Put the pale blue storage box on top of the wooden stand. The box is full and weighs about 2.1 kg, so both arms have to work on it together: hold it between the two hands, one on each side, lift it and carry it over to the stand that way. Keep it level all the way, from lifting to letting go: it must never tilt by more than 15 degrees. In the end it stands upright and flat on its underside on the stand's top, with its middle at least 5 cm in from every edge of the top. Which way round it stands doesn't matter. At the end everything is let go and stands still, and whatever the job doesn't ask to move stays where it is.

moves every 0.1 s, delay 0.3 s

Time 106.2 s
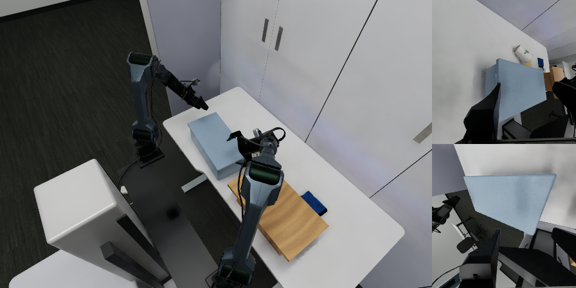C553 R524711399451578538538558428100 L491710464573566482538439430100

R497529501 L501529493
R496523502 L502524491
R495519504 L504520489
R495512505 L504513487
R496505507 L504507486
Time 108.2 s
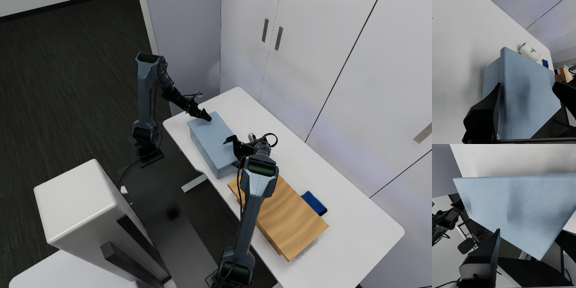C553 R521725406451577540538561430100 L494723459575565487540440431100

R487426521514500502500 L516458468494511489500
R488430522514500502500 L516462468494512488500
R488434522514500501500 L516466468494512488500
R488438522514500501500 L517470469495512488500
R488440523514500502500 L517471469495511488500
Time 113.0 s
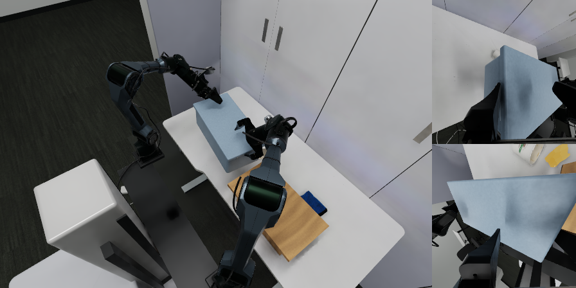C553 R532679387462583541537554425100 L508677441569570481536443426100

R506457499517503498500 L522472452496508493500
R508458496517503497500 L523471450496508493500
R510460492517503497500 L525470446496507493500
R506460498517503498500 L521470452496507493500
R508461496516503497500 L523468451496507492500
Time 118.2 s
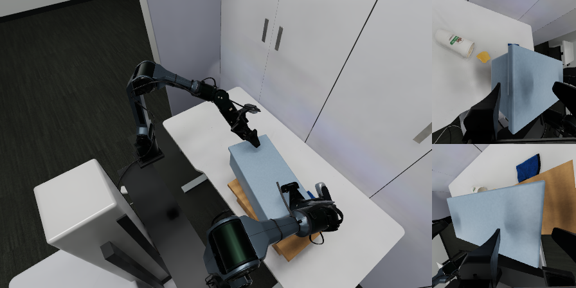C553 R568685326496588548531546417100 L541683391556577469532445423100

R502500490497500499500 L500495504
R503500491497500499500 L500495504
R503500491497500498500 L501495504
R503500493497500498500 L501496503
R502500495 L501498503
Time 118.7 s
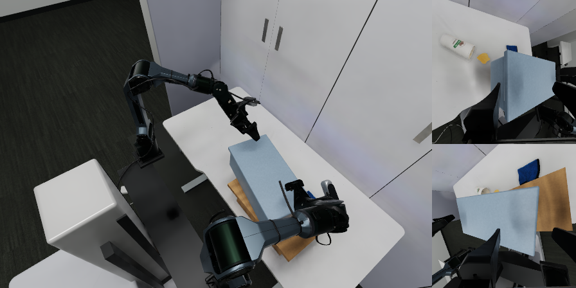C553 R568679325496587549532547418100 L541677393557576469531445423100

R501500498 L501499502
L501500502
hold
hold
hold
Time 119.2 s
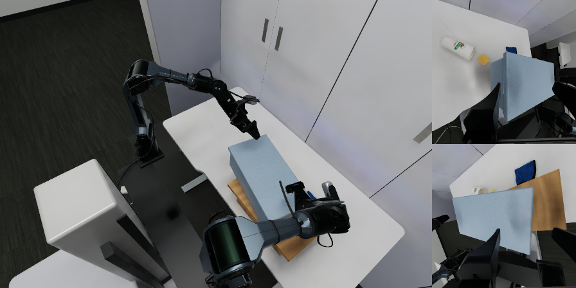C553 R569679323497589546533544417100 L541676394558575470531445423100

hold
hold
hold
hold
hold
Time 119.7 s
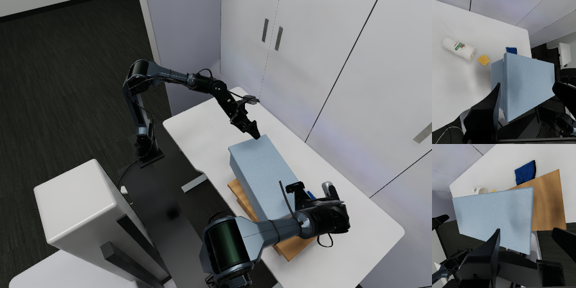C553 R569679323497589546533544417100 L541676394559575470531445423100

hold
hold
hold
hold
hold
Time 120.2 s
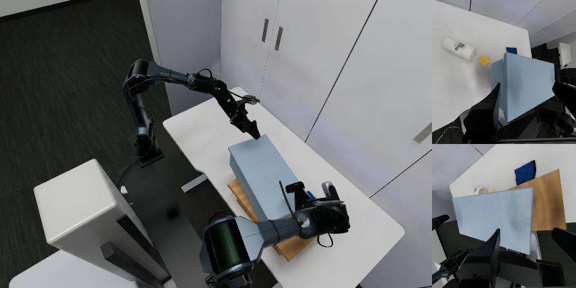C553 R569679323497589546533544417100 L541676394559575470531445423100

hold
hold
hold
hold
hold
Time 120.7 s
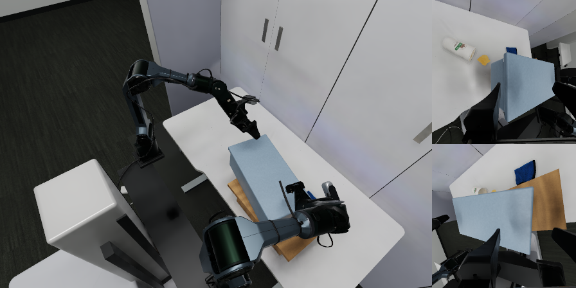C553 R569679323497589546532544416100 L541676394559575470531445423100

done
